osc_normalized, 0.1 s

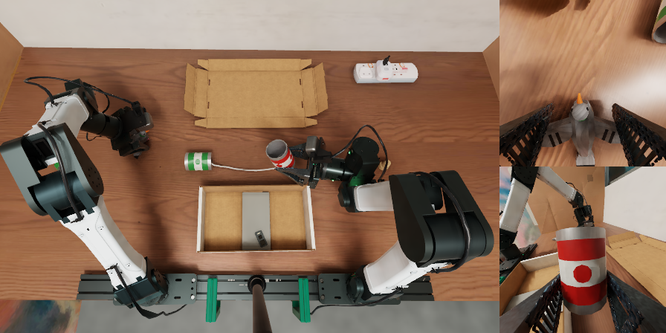R 306 -63 136, 20 98 -8, 98 -20 -7, 52. L 421 344 26, 17 -44 -88, -94 -33 -2, 85. Camera 65 30 790, 32 -1 -95, 0 -100 1

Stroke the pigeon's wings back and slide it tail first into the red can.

[0.000, 0.000, 0.000, 0.000, 0.000, 0.000, 0.15, 0.000, 0.000, 0.000, 0.000, 0.000, 0.000, -0.80]
